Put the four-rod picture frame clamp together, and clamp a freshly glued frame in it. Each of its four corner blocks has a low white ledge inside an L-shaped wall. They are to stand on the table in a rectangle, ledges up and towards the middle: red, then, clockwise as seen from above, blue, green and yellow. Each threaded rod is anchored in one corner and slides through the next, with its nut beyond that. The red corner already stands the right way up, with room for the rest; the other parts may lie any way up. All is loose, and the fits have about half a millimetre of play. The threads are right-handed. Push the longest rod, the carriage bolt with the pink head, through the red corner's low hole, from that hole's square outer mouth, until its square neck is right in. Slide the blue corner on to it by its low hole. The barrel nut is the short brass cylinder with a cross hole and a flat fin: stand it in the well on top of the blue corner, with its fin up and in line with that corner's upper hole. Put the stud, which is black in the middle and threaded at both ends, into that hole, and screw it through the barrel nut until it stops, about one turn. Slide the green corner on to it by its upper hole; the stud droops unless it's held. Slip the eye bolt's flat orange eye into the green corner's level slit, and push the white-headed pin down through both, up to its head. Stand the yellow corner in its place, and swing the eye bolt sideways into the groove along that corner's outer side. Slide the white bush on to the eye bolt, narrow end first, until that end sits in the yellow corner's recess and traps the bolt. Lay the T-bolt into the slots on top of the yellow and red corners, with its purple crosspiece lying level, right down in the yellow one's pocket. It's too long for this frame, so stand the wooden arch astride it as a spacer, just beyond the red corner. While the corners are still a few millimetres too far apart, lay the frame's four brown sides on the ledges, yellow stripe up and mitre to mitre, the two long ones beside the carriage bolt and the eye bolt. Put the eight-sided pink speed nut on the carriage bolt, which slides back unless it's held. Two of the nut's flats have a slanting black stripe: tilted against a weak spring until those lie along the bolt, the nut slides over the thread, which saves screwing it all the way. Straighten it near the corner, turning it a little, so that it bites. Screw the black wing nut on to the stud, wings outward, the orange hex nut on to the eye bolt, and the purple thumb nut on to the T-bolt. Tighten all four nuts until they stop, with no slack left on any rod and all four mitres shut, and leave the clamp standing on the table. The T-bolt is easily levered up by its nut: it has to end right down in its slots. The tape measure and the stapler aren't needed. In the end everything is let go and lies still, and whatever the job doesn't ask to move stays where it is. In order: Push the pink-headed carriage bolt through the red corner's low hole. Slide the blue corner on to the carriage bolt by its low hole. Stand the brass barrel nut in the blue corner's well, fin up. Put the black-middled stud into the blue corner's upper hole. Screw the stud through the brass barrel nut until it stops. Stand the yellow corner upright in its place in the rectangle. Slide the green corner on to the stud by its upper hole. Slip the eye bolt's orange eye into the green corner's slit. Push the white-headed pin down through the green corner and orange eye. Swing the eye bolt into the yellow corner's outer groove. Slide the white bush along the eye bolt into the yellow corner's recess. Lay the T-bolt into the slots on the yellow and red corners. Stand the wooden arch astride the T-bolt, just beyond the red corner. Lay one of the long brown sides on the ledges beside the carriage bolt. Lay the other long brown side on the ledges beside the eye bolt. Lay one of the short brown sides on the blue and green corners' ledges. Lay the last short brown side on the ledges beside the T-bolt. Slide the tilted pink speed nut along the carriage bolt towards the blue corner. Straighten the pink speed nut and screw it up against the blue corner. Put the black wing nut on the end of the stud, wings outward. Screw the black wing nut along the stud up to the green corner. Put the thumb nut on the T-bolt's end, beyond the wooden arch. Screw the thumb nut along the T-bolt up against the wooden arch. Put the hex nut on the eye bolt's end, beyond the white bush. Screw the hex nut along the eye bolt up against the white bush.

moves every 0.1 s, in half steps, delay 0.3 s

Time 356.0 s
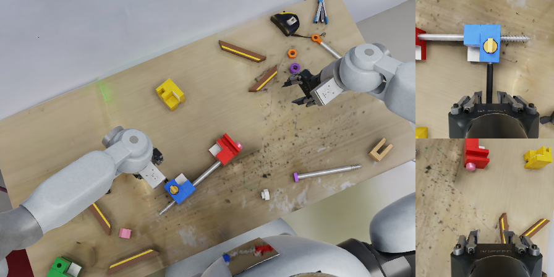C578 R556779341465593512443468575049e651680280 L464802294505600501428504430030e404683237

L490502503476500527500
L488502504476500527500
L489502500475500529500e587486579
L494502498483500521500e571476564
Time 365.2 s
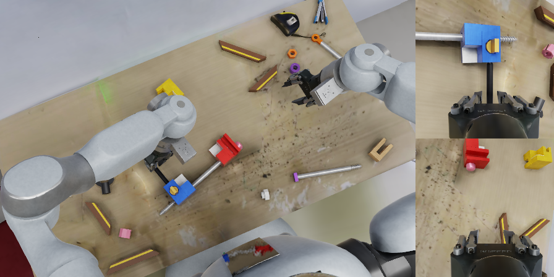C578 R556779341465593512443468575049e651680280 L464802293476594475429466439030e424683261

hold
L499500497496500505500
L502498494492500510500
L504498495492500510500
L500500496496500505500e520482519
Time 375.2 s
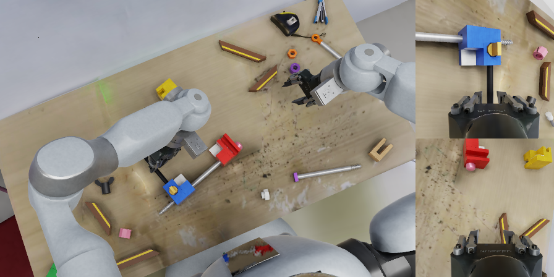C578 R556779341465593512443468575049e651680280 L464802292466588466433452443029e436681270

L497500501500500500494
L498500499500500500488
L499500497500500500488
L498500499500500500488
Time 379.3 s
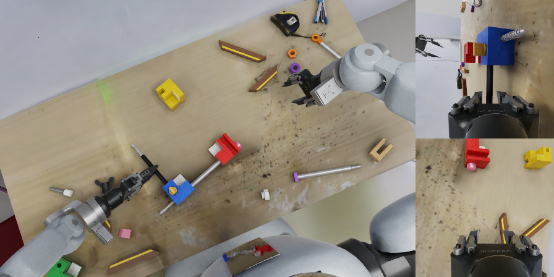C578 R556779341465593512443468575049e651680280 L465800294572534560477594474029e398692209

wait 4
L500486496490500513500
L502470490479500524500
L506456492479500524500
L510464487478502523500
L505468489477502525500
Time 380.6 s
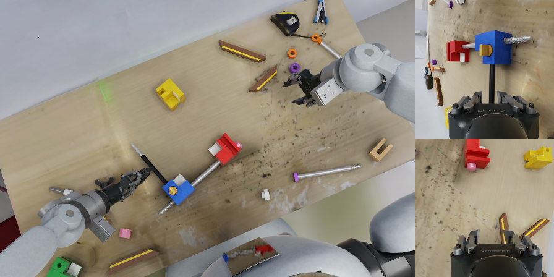C578 R556779341465593512443468575049e651680280 L462795291558564550455576454030e391676201

L491474516478490512540
L495484528484482498540
L500490543493474484532
L493502543493470480520
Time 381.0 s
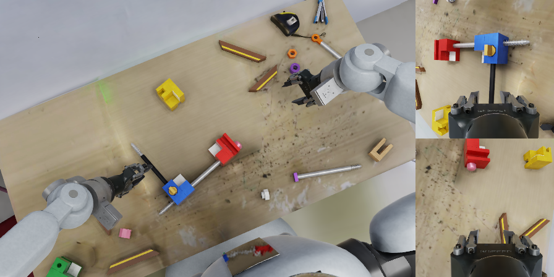C578 R556779341465593512443468575049e651680280 L460790290543583535444555438051e390671201

L497502544491470479509
L499502549491470479500
L501502550493472480500
L498502547492472477500e509530510
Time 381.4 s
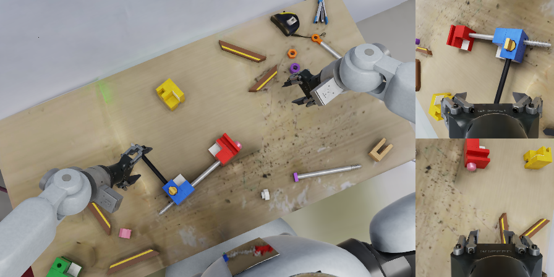C578 R556779341465593512443468575049e651680280 L460788298546581536463554424091e391673205

L498502547492472477500e510532508
L498504547489472478500
L502502548490474477500
L497502549490474477500
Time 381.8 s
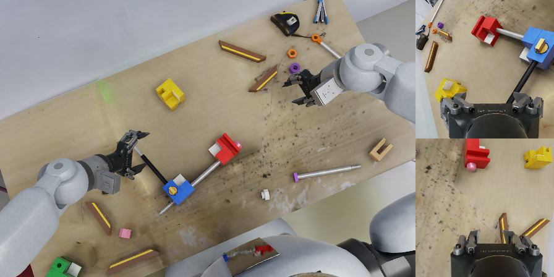C578 R556779341465593512443468575049e651680280 L461788307551575542490553416092e392677208

L496504546490474477500
L500502548488474476500
L501502546488476476500
L497502549488476476500
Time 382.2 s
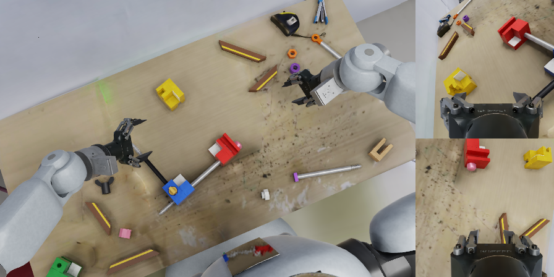C578 R556779341465593512443468575049e651680280 L461788317555569547517545412092e394682212

L496504546487476473500e518538514
L496508546487478473500e522542515
L494514547487476473500
L493522545488478476500
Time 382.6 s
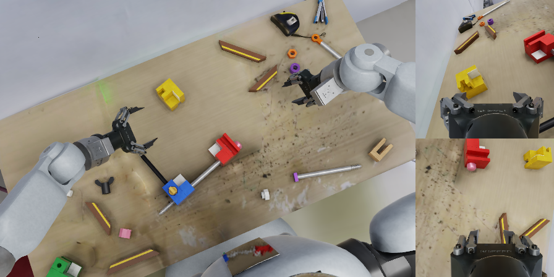C578 R556779341465593512443468575049e651680280 L462788326560562551541531414092e397687216

L492530536489484480500
L492530529492486484500
L496524524494490489500
L502520516495494491500
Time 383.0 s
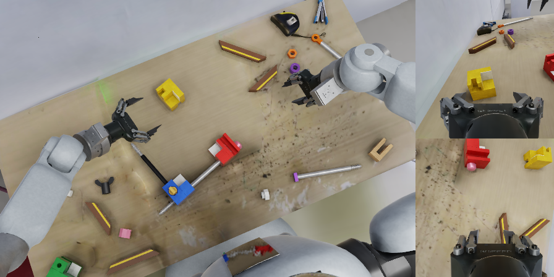C578 R556779341465593512443468575049e651680280 L463790334563555555557515419092e401695219

L505512515498494495500
L503514510498494495500
L505510509498496495500
L505508509497498497500
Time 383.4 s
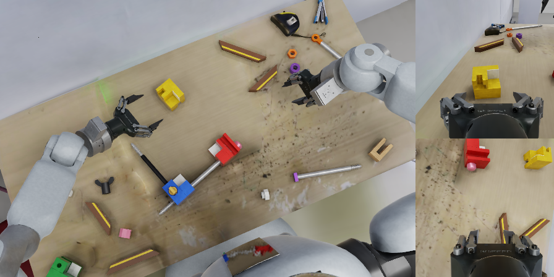C578 R556779341465593512443468575049e651680280 L463795339564552557564504423092e406700224

L505506509499498497500
L503508508500498496500
L503508508498496495500
L501506507
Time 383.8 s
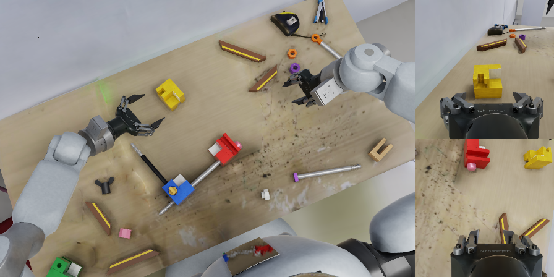C578 R556779341465593512443468575049e651680280 L464797340564551557566501425092e407702225

L501502503
hold
hold
hold
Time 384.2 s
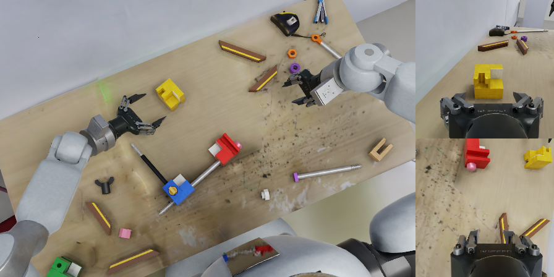C578 R556779341465593512443468575049e651680280 L465798341565550558567498426092e409703226

L509512515
L519522527
L517516518
L510516513
L512518513
L522514515
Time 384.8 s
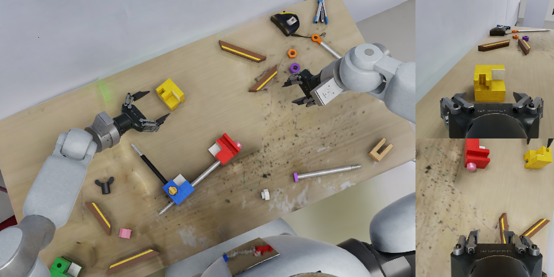C578 R556779341465593512443468575049e651680280 L467800344565550558568498426092e412705229

L508510507
L507508505
L511508505
L515506506
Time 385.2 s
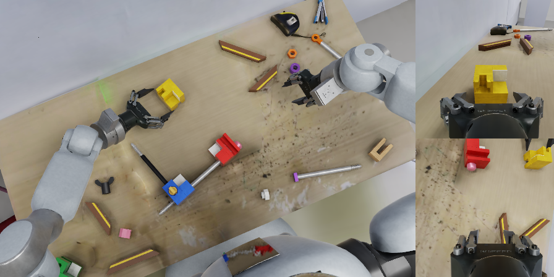C578 R556779341465593512443468575049e651680280 L470803347564549558568498427092e415707232

L509506504
L507508503
L509508504
L509508504
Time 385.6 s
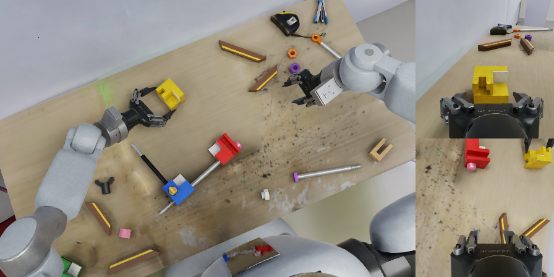C578 R556779341465593512443468575049e651680280 L472804348565549558568498427092e417708234

L507506503
L504504500501502503460
L503504499499502502460
L503502499500502500460
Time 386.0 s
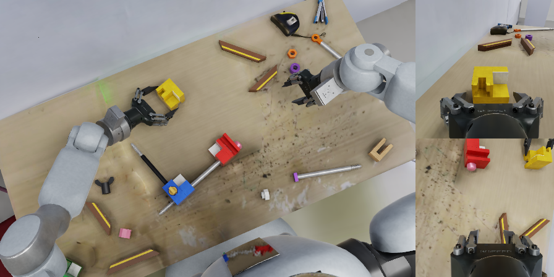C578 R556779341465593512443468575049e651680280 L473804349564549558568498427092e418709235

L502500501500500500460
L502500501500500500460
L502500501500500500460
hold
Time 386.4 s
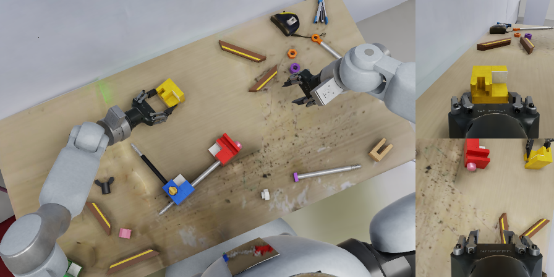C578 R556779341465593512443468575049e651680280 L473805349565550558567499426066e418709235

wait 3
L512464498
L520430498
L527420498509506510490
L530432495515510521490
L528460485515512528490
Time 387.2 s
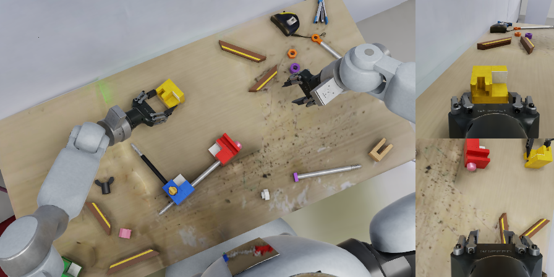C578 R556779341465593512443468575049e651680280 L473803348563552558568498427066e416707233

L525476486516514530490
L525482486514514529490e489490489
L520482489513514531490e490492492
L521480491514512529490
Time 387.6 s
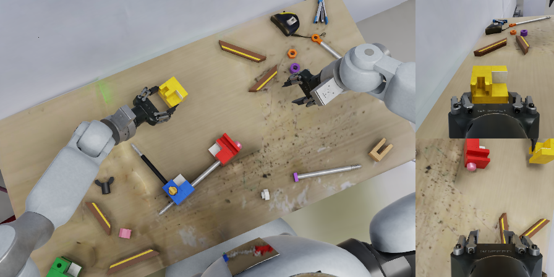C578 R556779341465593512443468575049e651680280 L476794346556558559563516424066e408700230

L521480491514514529490
L521484487511516531490
L517484490509516532490
L519482491509516532490
